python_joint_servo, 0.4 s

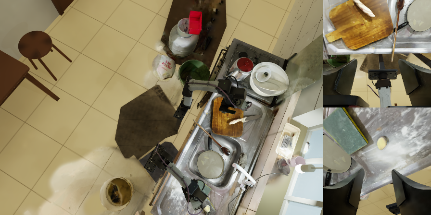R joints -12 95 69 -48 5 28, 316 -294 123, 23 -14 -96, -64 -77 -4, 58. L joints 11 85 111 -88 5 9, 270 271 355, 48 0 -88, 1 -100 0, 87. Camera 111 -330 1638, -16 28 -95, 87 49 0
right.servo_j([-0.205, 1.663, 1.197, -0.845, 0.088, 0.480])
right.gripper.move(0.058)
left.servo_j([0.187, 1.477, 1.937, -1.537, 0.088, 0.154])
left.gripper.move(0.087)

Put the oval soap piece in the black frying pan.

right.servo_j([-0.221, 1.749, 1.165, -0.758, 0.129, 0.609])
right.gripper.move(0.057)
